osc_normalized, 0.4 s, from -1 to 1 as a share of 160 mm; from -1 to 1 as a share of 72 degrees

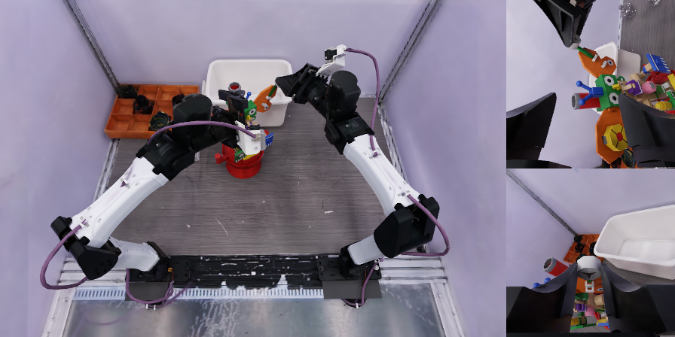R 433 -89 401, 85 52 1, 43 -69 -58, 31. L 322 26 404, 63 -74 -25, -44 -6 -90, 85. Camera -171 7 968, 49 -1 -87, -1 -100 0

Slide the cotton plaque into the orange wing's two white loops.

[-0.005, 0.010, -0.020, 0.000, 0.000, 0.000, 0.63, 0.000, 0.000, 0.000, 0.000, 0.000, 0.000, -0.99]
